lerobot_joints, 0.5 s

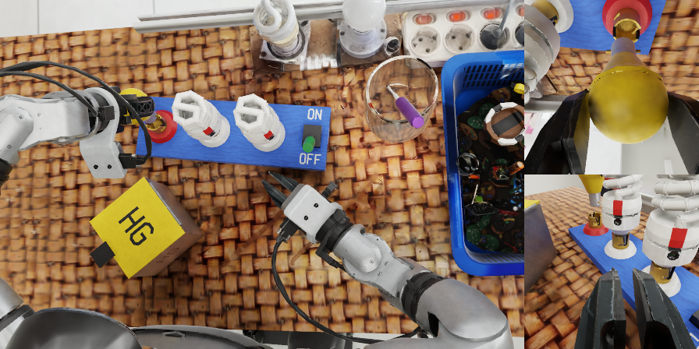R joints -39 -74 86 -16 53 -40 -5, 249 -72 96, 60 78 -18, 79 -61 -1, 9. L joints -112 61 -101 17 24 -48 -45, 353 132 132, 34 -7 -94, 1 100 -7, 52. Camera 145 -202 853, 15 19 -97, 4 -98 -18
{"right_j1.pos": -39.5, "right_j2.pos": -73.6, "right_j3.pos": 86.5, "right_j4.pos": -15.7, "right_j5.pos": 53.0, "right_j6.pos": -40.0, "right_j7.pos": -5.2, "right_grip.pos": 12, "left_j1.pos": -111.7, "left_j2.pos": 60.6, "left_j3.pos": -100.5, "left_j4.pos": 16.5, "left_j5.pos": 23.7, "left_j6.pos": -48.3, "left_j7.pos": -45.1, "left_grip.pos": 65}

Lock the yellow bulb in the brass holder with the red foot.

{"right_j1.pos": -39.5, "right_j2.pos": -73.6, "right_j3.pos": 86.5, "right_j4.pos": -15.7, "right_j5.pos": 53.0, "right_j6.pos": -40.0, "right_j7.pos": -5.2, "right_grip.pos": 11, "left_j1.pos": -111.2, "left_j2.pos": 59.1, "left_j3.pos": -101.0, "left_j4.pos": 17.4, "left_j5.pos": 24.7, "left_j6.pos": -49.1, "left_j7.pos": -44.7, "left_grip.pos": 52}
